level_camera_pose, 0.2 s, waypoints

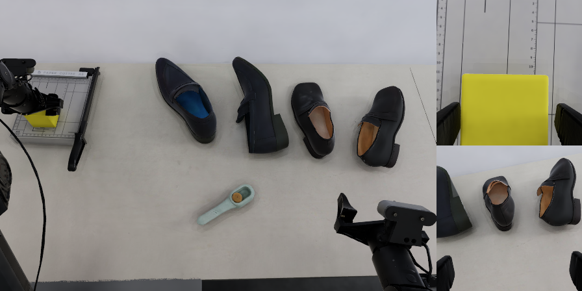R 319 643 215, 5 48 87, 99 10 -11, 100. L -434 766 504, -2 94 34, 100 3 0, 78. Camera 859, 3 88 47, 100 -4 0
R580661304505548587599510489100 L392692376498594534600503500078

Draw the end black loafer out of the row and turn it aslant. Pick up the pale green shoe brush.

R586654318504568573598510485100 L396682371498595533600502501078
